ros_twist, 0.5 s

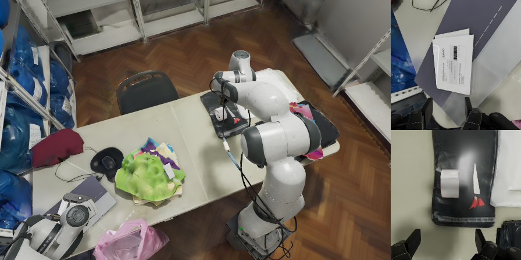R 521 -611 233, 0 0 -100, -28 -96 0, 80. L 517 362 165, 37 38 -85, -60 -60 -53, 49. Camera 65 -8 1217, 39 -31 -87, -62 -79 0

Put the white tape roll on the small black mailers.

right_twist: {linear: {x: 0.000, y: -0.001, z: -0.001}, angular: {x: -0.01, y: 0.00, z: 0.00}}
right_gripper: {position: 0.080}
left_twist: {linear: {x: 0.000, y: 0.000, z: 0.000}, angular: {x: 0.00, y: 0.00, z: 0.00}}
left_gripper: {position: 0.050}
